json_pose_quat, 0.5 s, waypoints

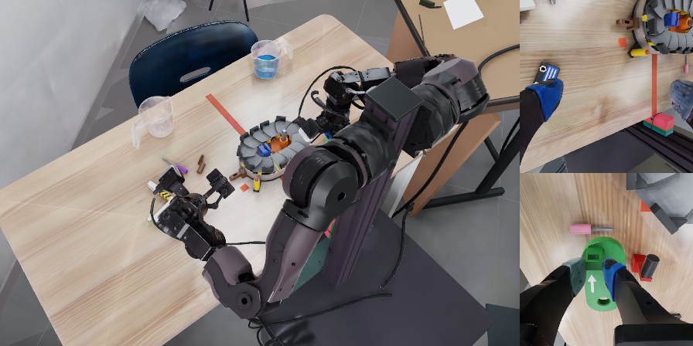R 227 -131 86, -3 -2 -100, 100 -7 -2, 14. L 239 242 156, 41 -51 -75, -8 -84 53, 92. Camera -261 462 1105, 43 -31 -85, -59 -81 0
{"right": {"position": [0.227, -0.131, 0.086], "rotation": [0.000, 0.731, 0.682, -0.018], "gripper": 0.014}, "left": {"position": [0.239, 0.242, 0.156], "rotation": [0.280, 0.936, 0.023, 0.212], "gripper": 0.092}}

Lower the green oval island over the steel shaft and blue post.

{"right": {"position": [0.311, 0.014, 0.153], "rotation": [0.004, 0.725, 0.688, -0.004], "gripper": 0.000}, "left": {"gripper": 0.093}}
